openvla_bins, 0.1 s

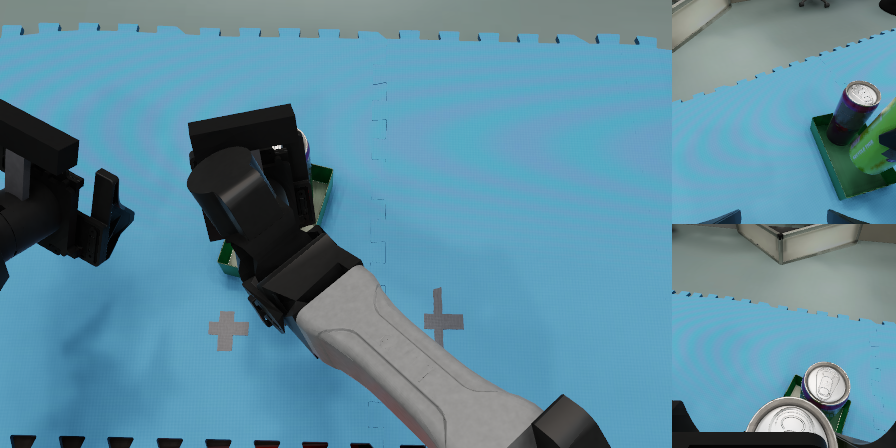R -90 -34 807, -21 -55 81, 97 -21 12, 55. L -254 -21 798, 41 -43 80, 87 44 -21, 74. Camera 918, 0 -39 -92

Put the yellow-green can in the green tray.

128 128 128 128 128 128 142 128 128 128 128 128 128 253
